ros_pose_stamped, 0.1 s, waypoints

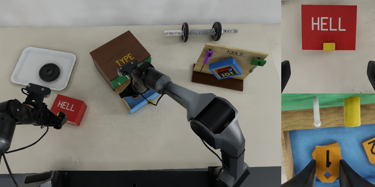R 341 -5 71, 16 9 -98, 48 -88 0, 29. L 219 303 156, 25 -8 -97, -30 -95 0, 104. Camera -1 -4 865, 38 -2 -92, -3 -100 1
right_pose: {position: {x: 0.3408, y: -0.0054, z: 0.0712}, orientation: {x: -0.965, y: -0.248, z: -0.087, w: 0.024}}
right_gripper: {position: 0.0293}
left_pose: {position: {x: 0.2187, y: 0.3031, z: 0.1560}, orientation: {x: 0.979, y: -0.152, z: 0.131, w: 0.019}}
left_gripper: {position: 0.1036}

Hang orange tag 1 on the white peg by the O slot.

right_pose: {position: {x: 0.3405, y: -0.0051, z: 0.0722}, orientation: {x: -0.963, y: -0.252, z: -0.091, w: 0.029}}
right_gripper: {position: 0.0204}
left_pose: {position: {x: 0.2182, y: 0.3029, z: 0.1550}, orientation: {x: 0.979, y: -0.153, z: 0.132, w: 0.020}}
left_gripper: {position: 0.1046}
